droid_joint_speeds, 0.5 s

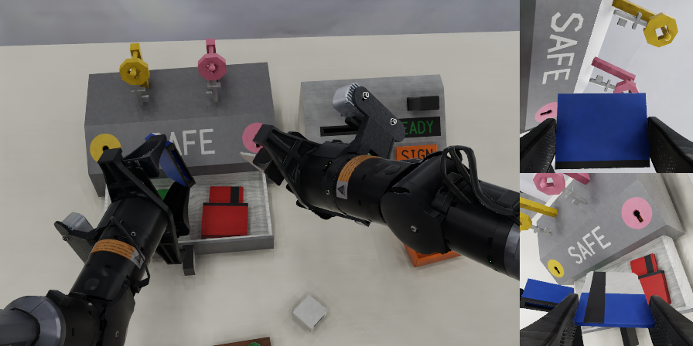R joints 32 94 -58 4 10 63, 344 0 184, 59 48 -65, -21 -69 -70, 47. L joints -35 99 -25 -19 -56 -106, 370 134 156, 94 -27 -21, 29 33 90, 62. Camera -16 37 729, 55 -2 -84, -4 -100 0

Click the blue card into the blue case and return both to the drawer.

[0.24, -0.05, 0.19, 0.53, -0.46, -0.01, 0.98, 0.00, 0.00, 0.00, 0.00, 0.00, 0.00, 0.78]
